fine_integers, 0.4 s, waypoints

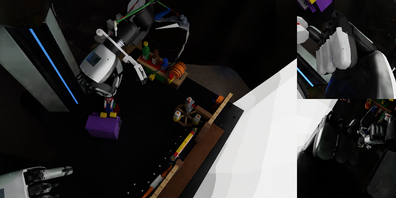R 427 -280 212, -29 79 -54, -76 -54 -37, 52, tips 37 110 72, 39 34 78, 24 75 5, 40 72 -8, 55 71 -20. L 336 -24 133, -16 -1 -99, -21 -98 5, 25, tips 18 -96 80, 18 -44 82, 14 -73 18, 31 -74 7, 48 -74 -3. Camera 628 -214 665, -28 38 -88, 80 59 0
42721,-27960,21213,-21086,8454,8263,5157,3723,10989,7160,3918,3416,7771,2410,7472,543,3991,7212,-776,5521,7050,-1956,33561,-2438,13341,30831,-3327,-2450,2486,1800,-9627,8013,1754,-4423,8238,1429,-7321,1783,3090,-7353,744,4777,-7364,-282

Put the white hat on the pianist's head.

42754,-27999,21220,-21079,8482,8246,5846,3726,10954,7158,3919,3427,7769,2409,7472,542,3991,7212,-776,5518,7050,-1959,32845,-2873,12103,31232,-3618,-2767,0,1800,-9641,8016,1754,-4421,8238,1422,-7321,1770,3088,-7353,739,4775,-7364,-285
